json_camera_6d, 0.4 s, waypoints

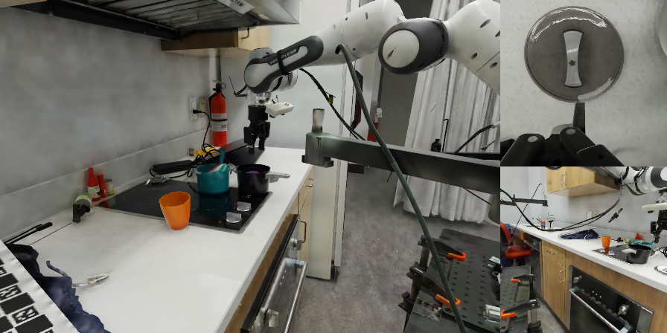R 24 -59 1074, -4 94 35, -55 28 -79, 66. Camera 371, 0 -96 -28
{"arm": {"position": [0.024, -0.059, 1.074], "rotation": [0.832, 0.223, -0.508, -0.554, 0.275, -0.786], "gripper": 0.066}}

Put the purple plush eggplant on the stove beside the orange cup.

{"arm": {"position": [0.010, -0.043, 0.977], "rotation": [0.821, 0.160, -0.549, -0.571, 0.230, -0.788], "gripper": 0.068}}
